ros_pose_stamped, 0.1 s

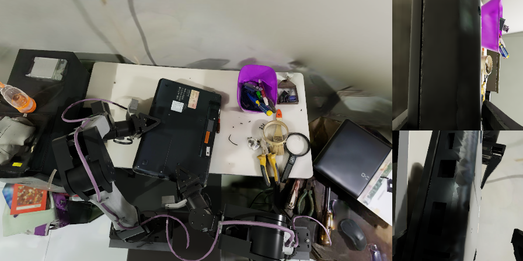R 180 115 184, 81 56 -17, 25 -6 97, 90. L 360 220 179, 37 -85 -39, 2 -41 91, 51. Camera 56 58 1003, 33 1 -94, 6 -100 1
right_pose: {position: {x: 0.1795, y: 0.1153, z: 0.1838}, orientation: {x: 0.418, y: 0.642, z: 0.596, w: 0.242}}
right_gripper: {position: 0.0896}
left_pose: {position: {x: 0.3603, y: 0.2199, z: 0.1787}, orientation: {x: 0.827, y: 0.108, z: 0.151, w: 0.531}}
left_gripper: {position: 0.0505}

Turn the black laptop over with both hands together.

right_pose: {position: {x: 0.1759, y: 0.1032, z: 0.1550}, orientation: {x: 0.445, y: 0.657, z: 0.570, w: 0.215}}
left_pose: {position: {x: 0.3630, y: 0.2102, z: 0.2110}, orientation: {x: 0.784, y: 0.092, z: 0.175, w: 0.588}}
left_gripper: {position: 0.0101}
